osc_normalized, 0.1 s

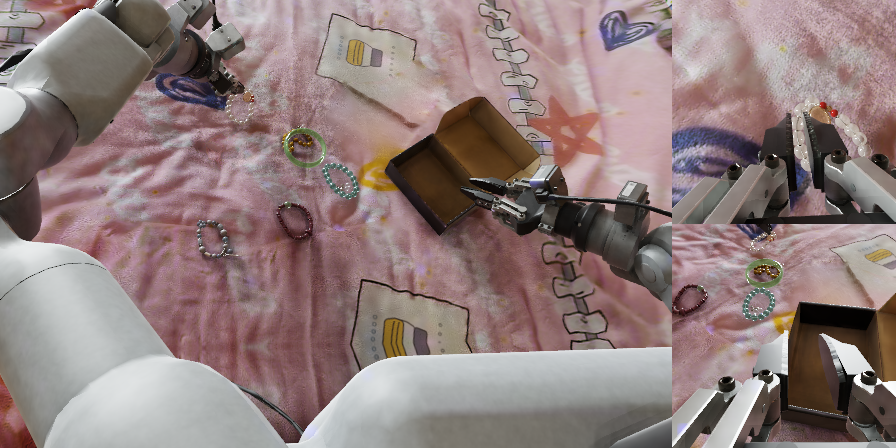R 443 -176 156, 62 62 -49, 71 -71 0, 24. L 701 170 48, 35 -47 -81, -80 -60 0, 7. Camera 14 207 873, 44 -20 -87, -8 -98 18

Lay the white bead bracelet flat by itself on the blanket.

[0.000, 0.000, 0.000, 0.000, 0.000, 0.000, 0.52, 0.002, -0.002, -0.012, -0.003, -0.004, -0.003, 1.00]
